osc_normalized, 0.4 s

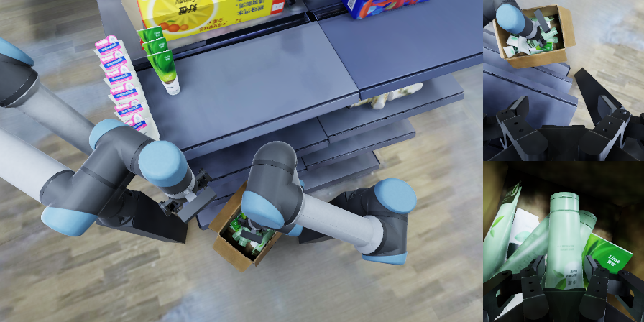R -44 -30 -266, -5 20 -98, 33 93 17, 51. L -29 142 296, 0 1 -100, -68 74 0, 85. Camera -193 -1 1021, 35 0 -94, 0 -100 0

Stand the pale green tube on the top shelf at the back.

[0.003, -0.002, 0.133, 0.000, 0.000, 0.000, 0.90, 0.000, 0.000, 0.000, 0.000, 0.000, 0.000, -1.00]
